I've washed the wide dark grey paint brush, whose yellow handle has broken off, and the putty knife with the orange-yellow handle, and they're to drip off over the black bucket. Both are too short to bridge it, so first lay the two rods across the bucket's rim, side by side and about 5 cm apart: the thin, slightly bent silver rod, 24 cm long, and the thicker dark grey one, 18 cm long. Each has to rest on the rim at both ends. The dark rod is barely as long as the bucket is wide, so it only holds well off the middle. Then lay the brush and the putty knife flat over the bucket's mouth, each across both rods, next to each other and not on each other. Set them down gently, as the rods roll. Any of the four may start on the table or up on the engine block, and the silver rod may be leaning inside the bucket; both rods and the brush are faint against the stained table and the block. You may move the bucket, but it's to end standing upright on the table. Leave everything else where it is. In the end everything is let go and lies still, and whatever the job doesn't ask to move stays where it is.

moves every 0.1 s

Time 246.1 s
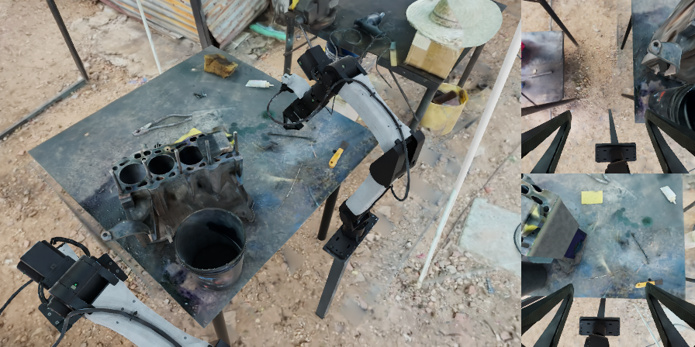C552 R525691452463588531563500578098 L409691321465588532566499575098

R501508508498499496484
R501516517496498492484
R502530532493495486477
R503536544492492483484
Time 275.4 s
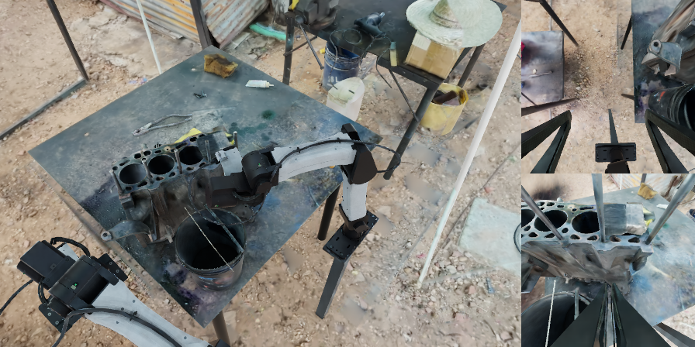C552 R475703404461561569588501548008 L409691321465588532566499575098

R503480554526512509500
R502485546518508504500
R501488535512504500500
R502489521508501499500
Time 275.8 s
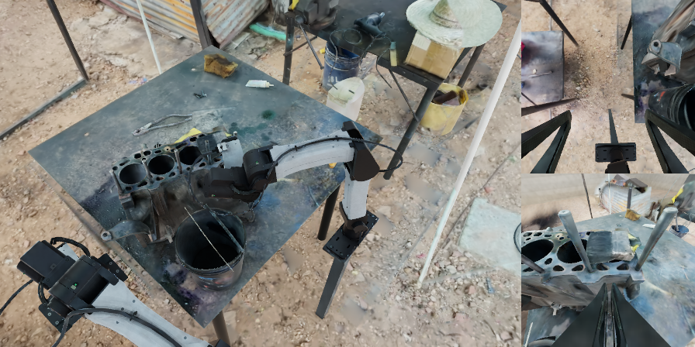C552 R474702416463547580591501541008 L409691321465588532566499575098

R503490512506500499500
R504490507505500499500
R504490507504501500500
R504490507503501501500
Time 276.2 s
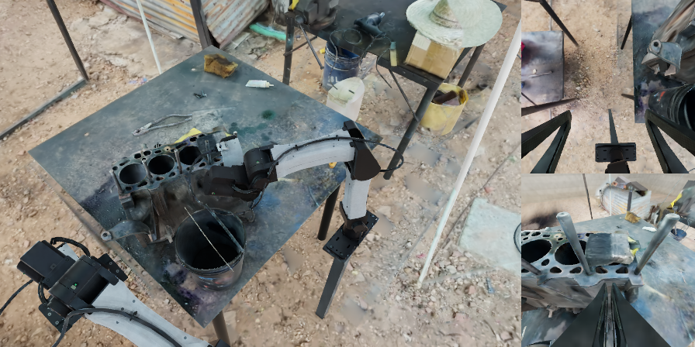C552 R474702417463546581591498542008 L409691321465588532566499575098

R503491506503502501500
R503492505503502501500
R501495504
R501496502
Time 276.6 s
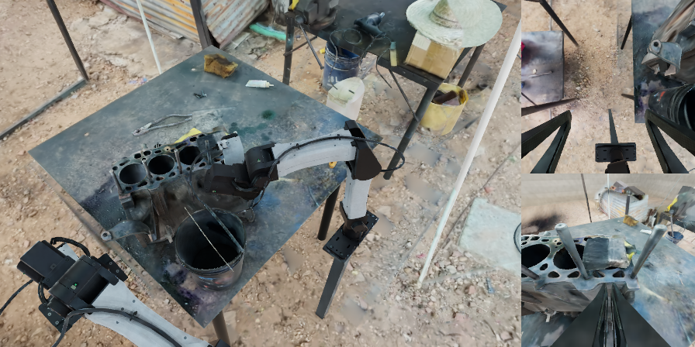C552 R475700419464544582591498541008 L409691321465588532566499575098

R500497501
hold
hold
hold
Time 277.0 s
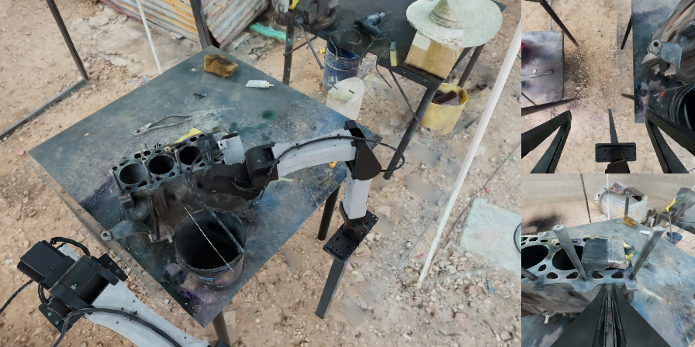C552 R475700419465544583591497541008 L409691321465588532566499575098

hold
R499498500
R499498500
R499498500
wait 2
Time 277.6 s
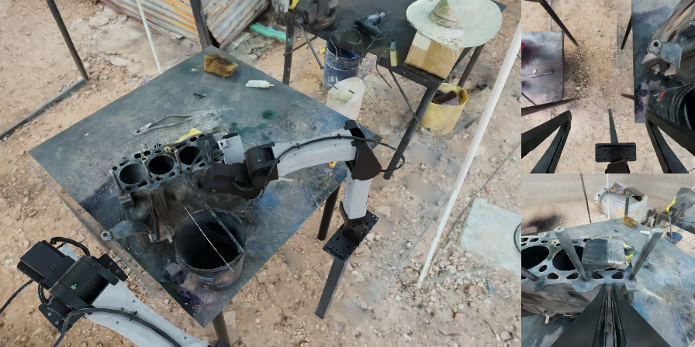C552 R475700419465544583591497540008 L409691321465588532566499575098

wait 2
R498502502
R498503504
R497505506500499501500
R498508506
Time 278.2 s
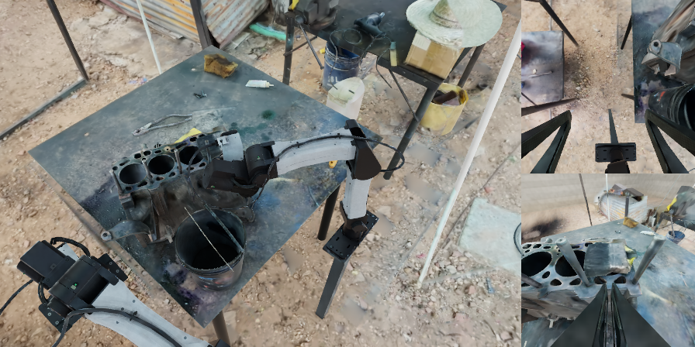C552 R473698421463542583592502540008 L409691321465588532566499575098

R501512507502499497500
R502516506502499495500
R501517507502498494500
R501516507502498494500
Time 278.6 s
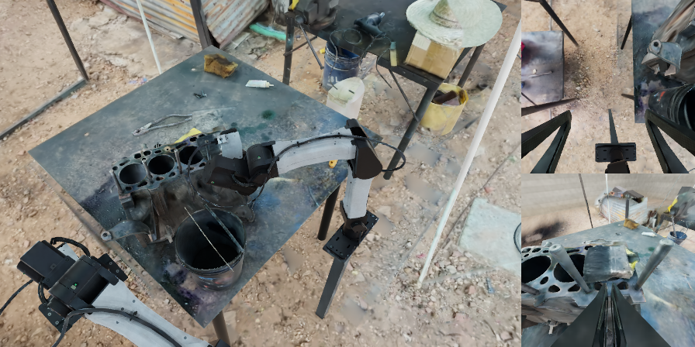C552 R472699423463540583592503540008 L409691321465588532566499575098

R501515507502499494500
R501515506501498495500
R501514506501498495500
R501515506501498494500
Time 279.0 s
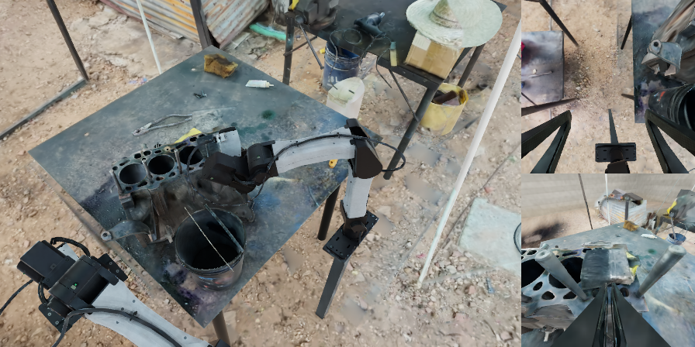C552 R471699426463539584592502539008 L409691321465588532566499575098

R500514506500498495500
R500515506499498495500
R501515504499498495500
R500515503499498495500
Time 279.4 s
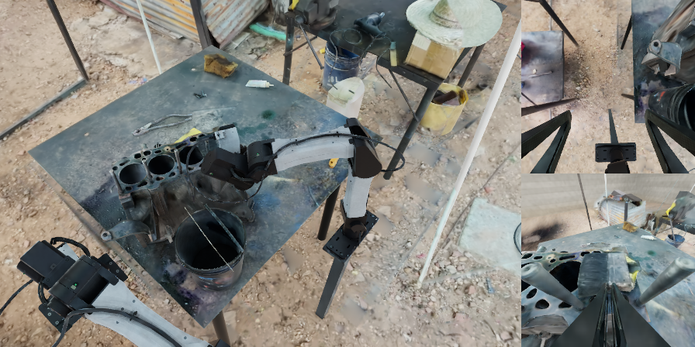C552 R471699428463538585592502539008 L409691321465588532566499575098

R499515504499498495500
R498515505499498495500
R499516504499498495500
R498516503499497495500
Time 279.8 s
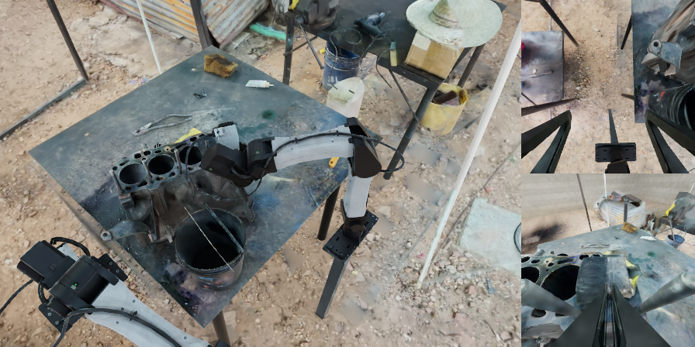C552 R470699430464538585592502539008 L409691321465588532566499575098

R497517504499497495500
R497518505499497494500
R499518503499497494500
R498519503498497494500
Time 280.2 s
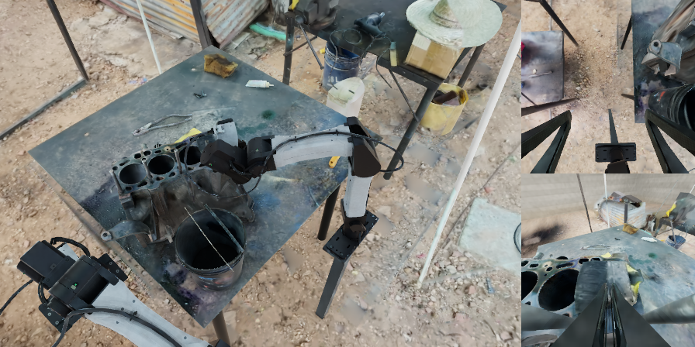C552 R469698433463538585592502539008 L409691321465588532566499575098

R497519503498497494500
R497518504498498494500
R497518501499497495500
R497518499499497495500
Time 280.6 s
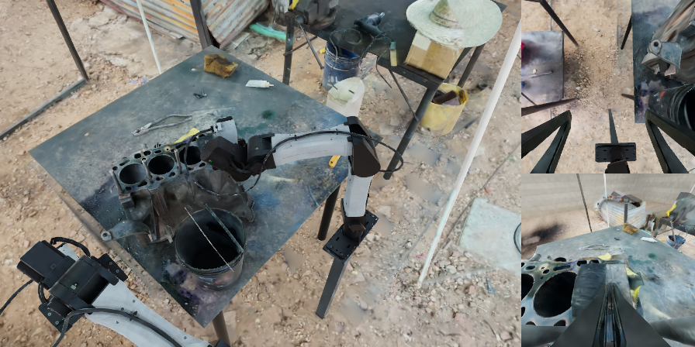C552 R469698434463538585592502539008 L409691321465588532566499575098

R498519498499497495500
R499520497498498494500
R499520497498498494500
R499519498498498495500
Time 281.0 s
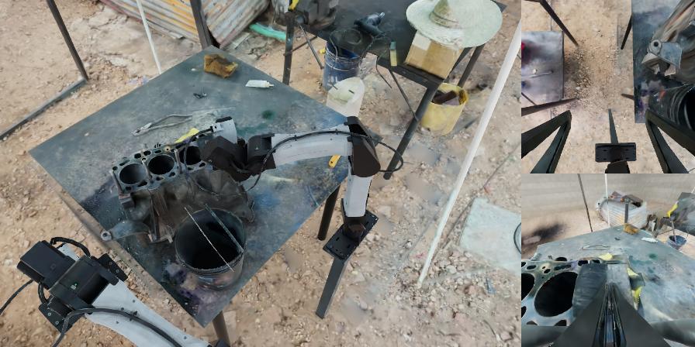C552 R468699434463539584592501540008 L409691321465588532566499575098

R499518498499498495500
R499514498499499496500
R499511499499499497500
R499510499499499497500
R499510499499499497500
R500507493498499495500
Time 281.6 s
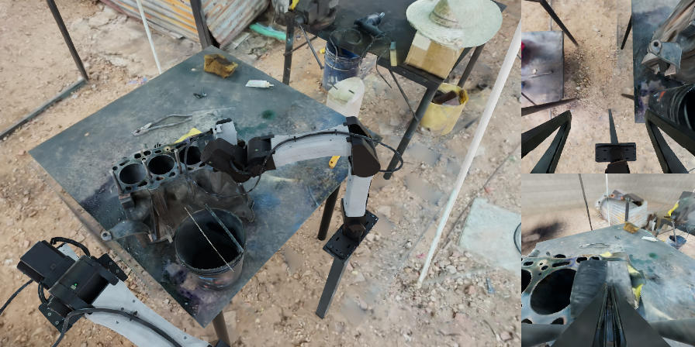C552 R469700434463539584592500540008 L409691321465588532566499575098

R501505487496498494500
R502504481496498495500
R499503478497499500500
R497503479497498502500
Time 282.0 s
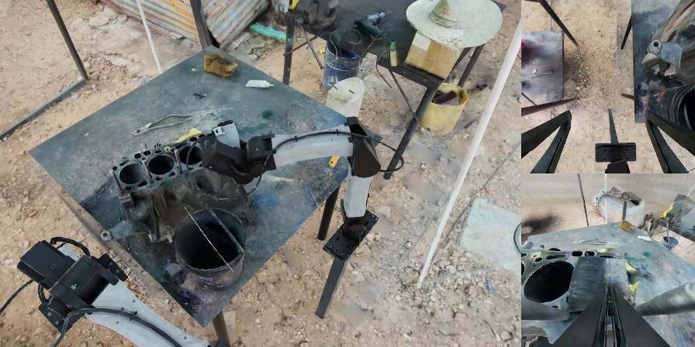C552 R472700432467541585592494539008 L409691321465588532566499575098

R496506481497498503500
R496508482496498502500
R497510483496498501500
R497510485497498501500
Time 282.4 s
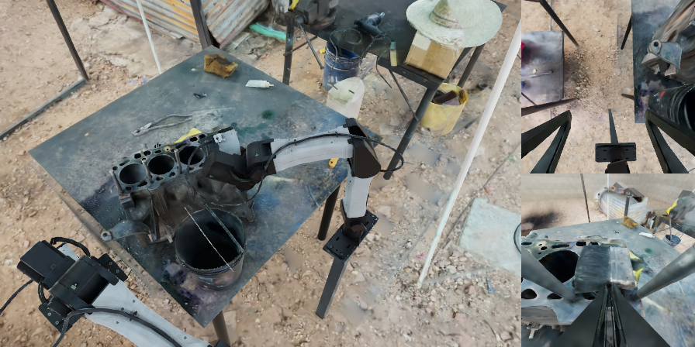C552 R472704427466544583591493541008 L409691321465588532566499575098

R497506492499500503500
R498503494500500504500
R499506495500500503500
R499506495
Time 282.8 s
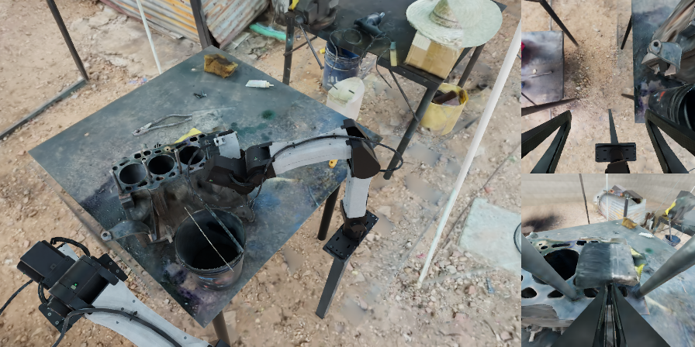C552 R472704427466542584592495540008 L409691321465588532566499575098

R499505495
R499505495497499500500
R499505495497499500500
R499505495497498500500
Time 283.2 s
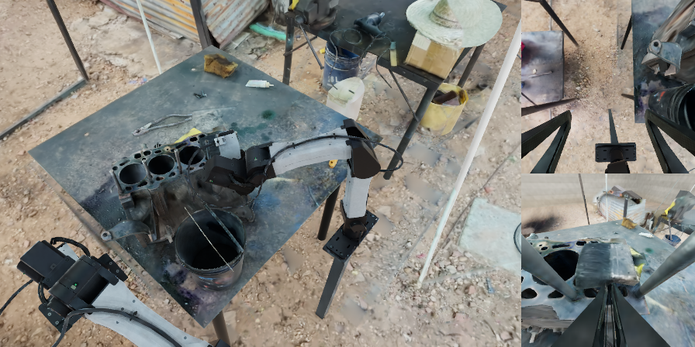C552 R472704427466541584592496539008 L409691321465588532566499575098

R498505495497498501500
R499505495498498500500
R499505495
R499505495498498499500
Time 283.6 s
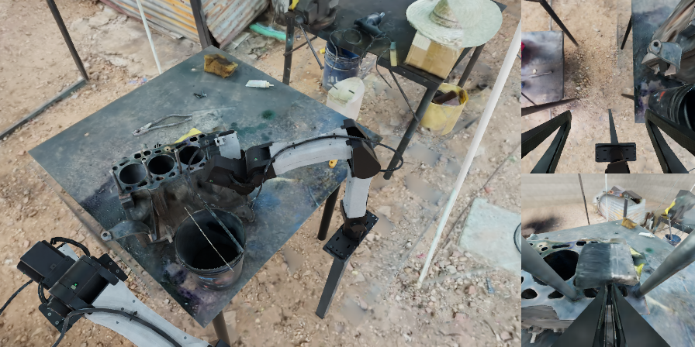C552 R472704427466541584592496539008 L409691321465588532566499575098

R499500498499499501500
R499496501500499502500
R497496506
R495496510
R495496512
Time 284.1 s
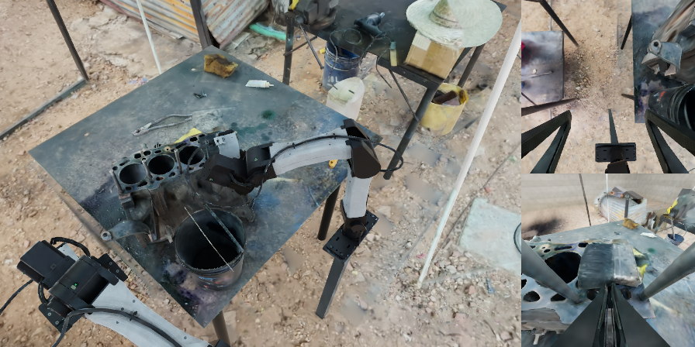C552 R471704428464541584592499540008 L409691321465588532566499575098

R496496513
R497497512
R498497509
R498497509
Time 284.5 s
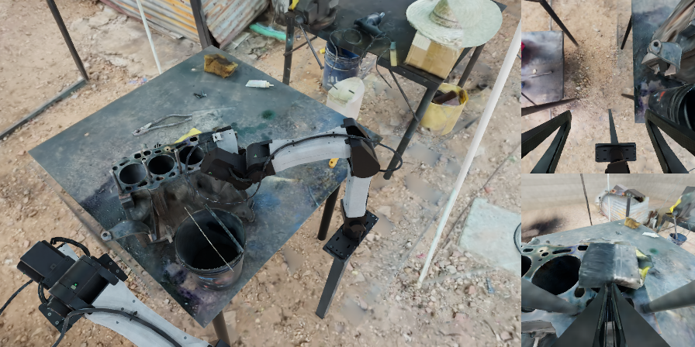C552 R469704430463542583591499541008 L409691321465588532566499575098

R498497510
R497497512
R497497512
R498497509
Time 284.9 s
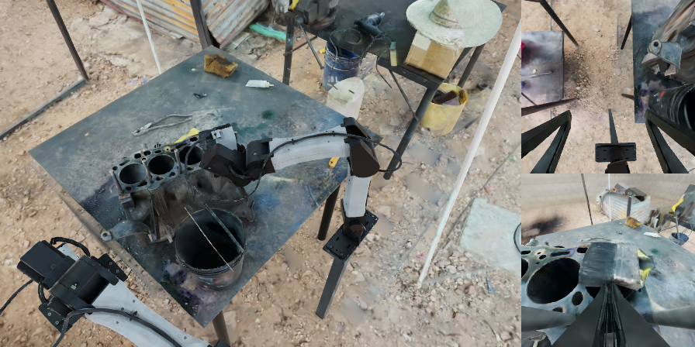C552 R468705432462543582591499542008 L409691321465588532566499575098

R499496507
R499496505
R499496505
R499496505
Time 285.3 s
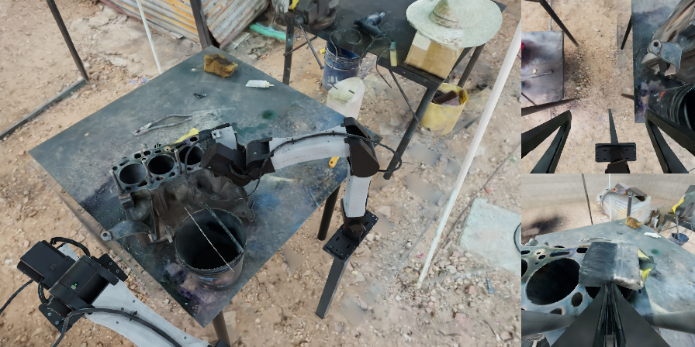C552 R468705432462543582591499542008 L409691321465588532566499575098

R499496505
R500496505
R500496504
R500496503
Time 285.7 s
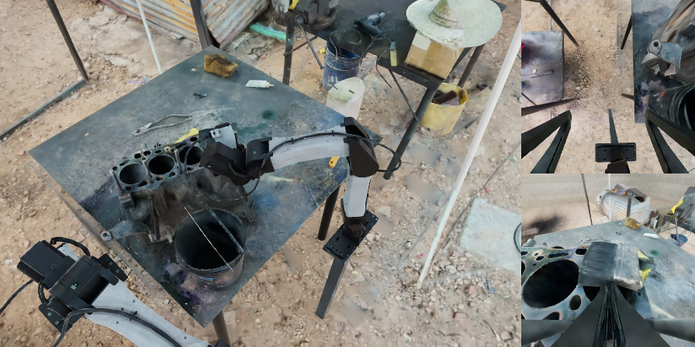C552 R468705433463542583591498542008 L409691321465588532566499575098

R500496502
R500496501
R500496501
R500496501
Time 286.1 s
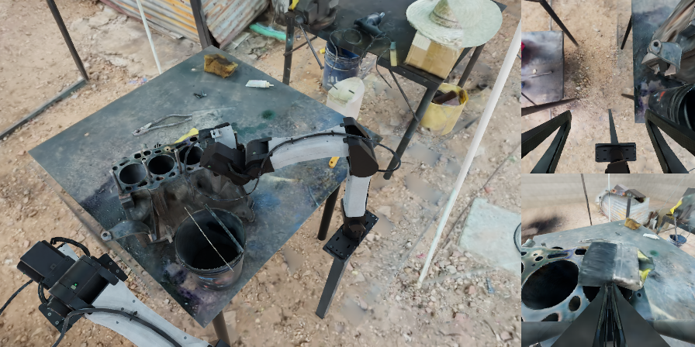C552 R468705434463542583591497542008 L409691321465588532566499575098

R500497501
R500497500
R500497500
R500497500
R500497500
R500497500
R500497500
R500497500
R500497500
R500497500
R500497500
R500497500
R500498500
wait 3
R502488493499500501500
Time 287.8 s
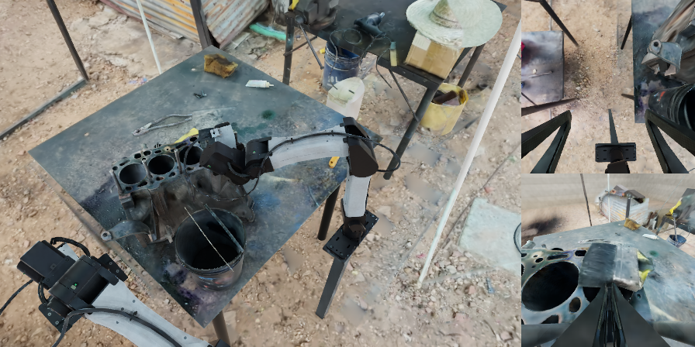C552 R468704434464542583591497541008 L409691321465588532566499575098

R503477487498500501500
R503457485493501501500
R500444484488501500500
R494442492483496501500
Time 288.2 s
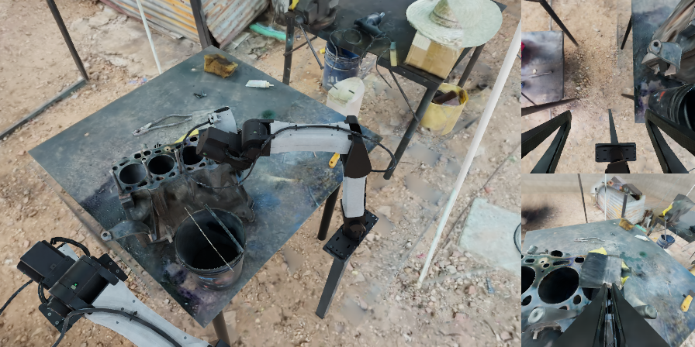C552 R472688432469549581591491540008 L409691321465588532566499575098

R489448497479490502500
R490469504481479498500
R491486508484470495500
R494501507489461491517
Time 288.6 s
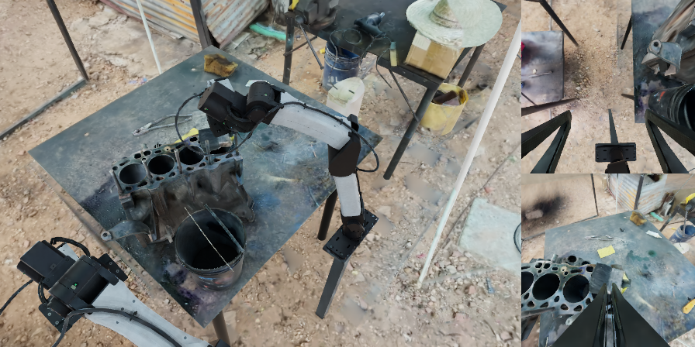C552 R469676437459562567585500552012 L409691321465588532566499575098

R498499503492455493517
R505499499495451494531
R505503496497449494523
R501510494497448493533
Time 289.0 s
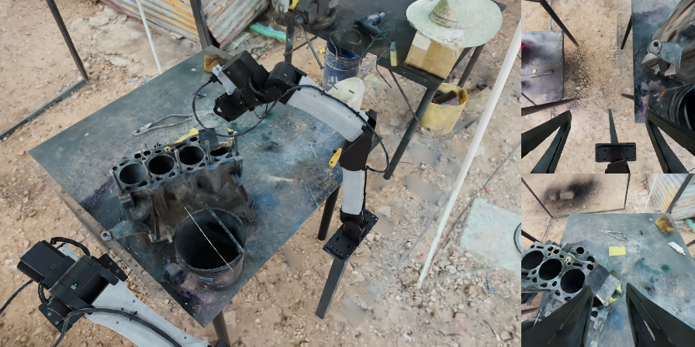C552 R472675446441567545561500580052 L409691321465588532566499575098

R498514492497447494523
R497516490497446495533
R494516490497446497522
R489518490498448499510
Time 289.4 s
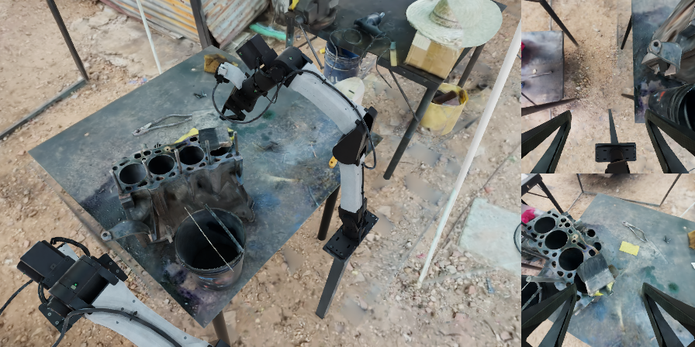C552 R475680450435574515523500597090 L409691321465588532566499575098

R488520489498450502500
R487525484498458504500
R487530482499465506500
R489528479498474506500
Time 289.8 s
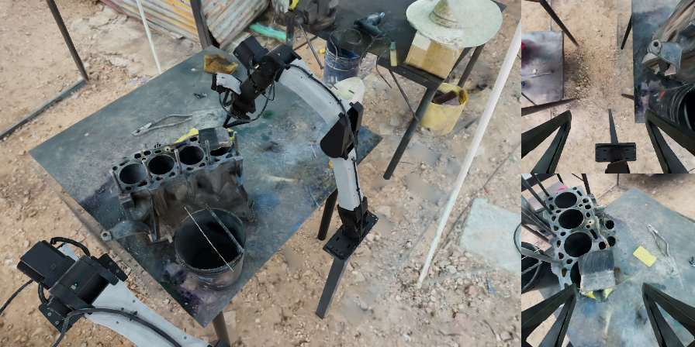C552 R472690450434575491487500599090 L409691321465588532566499575098

R494527480497481504500
R498511483497488504500
R501500484497492504500
R501493485497494505500
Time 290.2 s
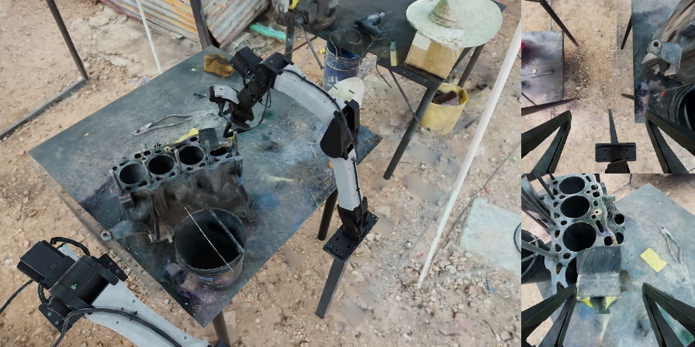C552 R471696449436575485478501598090 L409691321465588532566499575098

R502493486497495505500
R502493486497495504500
R503493486497496504500
R502492488498497504500
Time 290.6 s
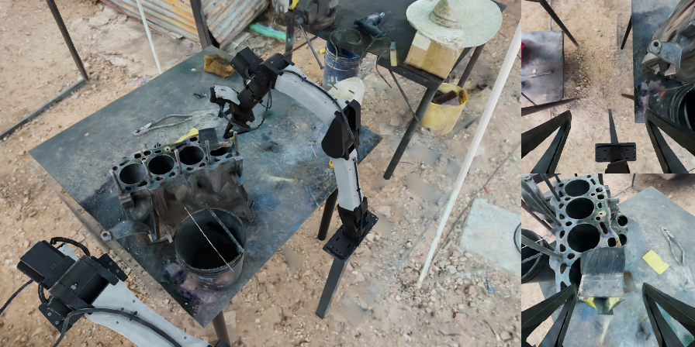C552 R471696447435574482476502597090 L409691321465588532566499575098

R501494492498498503500
R499497496
R499502498
R499503500
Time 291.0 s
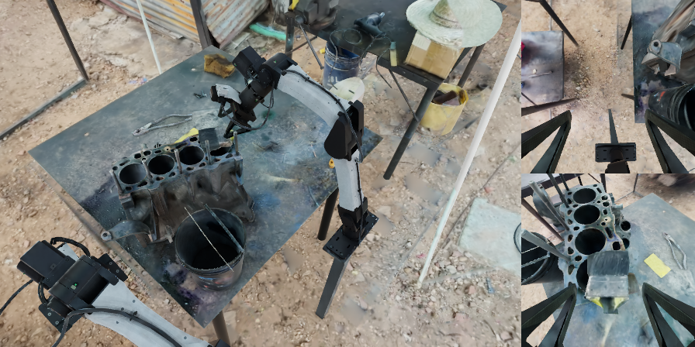C552 R471694446433571480474502597090 L409691321465588532566499575098

R499503501
R499502501
R499502501
R499502501
R500502501
R500502501
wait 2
R500502501
hold
R499506500500500502500
R498511500499500504500
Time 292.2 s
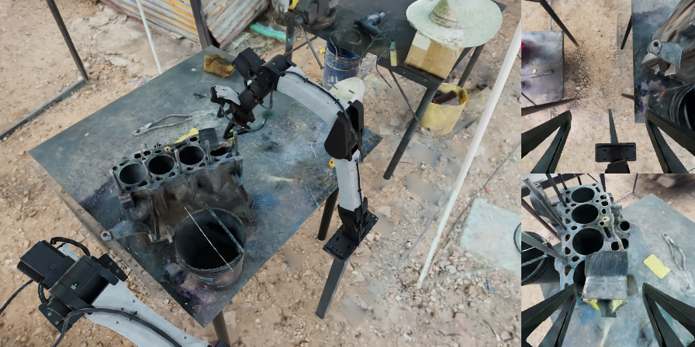C552 R470697447432571481474501597090 L409691321465588532566499575098

R500513497497500507500
R502506495497501511500
R505497494496501509500
R506499494496501506500
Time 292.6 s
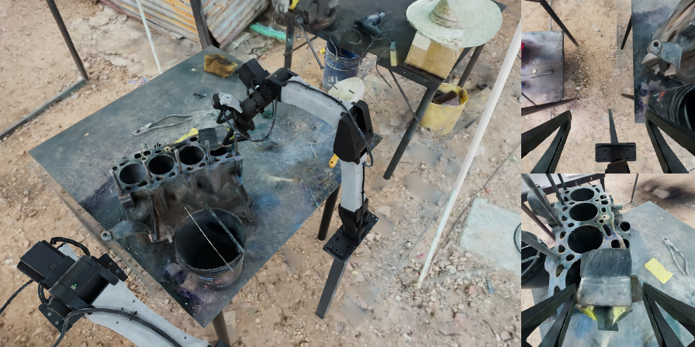C552 R469701446426565480474500597090 L409691321465588532566499575098

R503501497496501506500
R503502497496501506500
R504500497496501504500
R504498497497501502500
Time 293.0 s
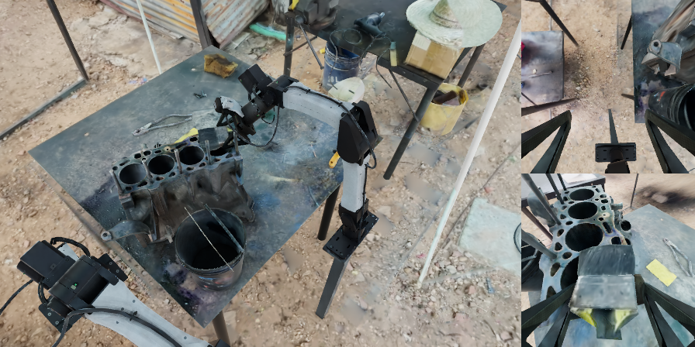C552 R469705446424561479474500597090 L409691321465588532566499575098

R504498497498501502500
R503499498
R503499498
R503498499
